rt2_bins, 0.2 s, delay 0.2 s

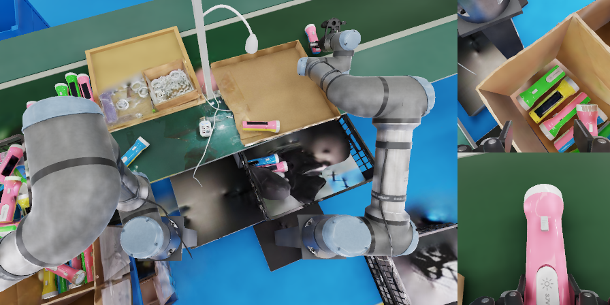R 939 -414 17, 66 12 -74, 11 -99 -5, 42. L -42 634 169, -3 -34 -94, -93 35 -10, 64. Camera -7 39 954, 35 1 -94, -1 -100 -1

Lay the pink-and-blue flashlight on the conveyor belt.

0 128 128 126 128 128 128 250 128 128 128 128 128 128 69
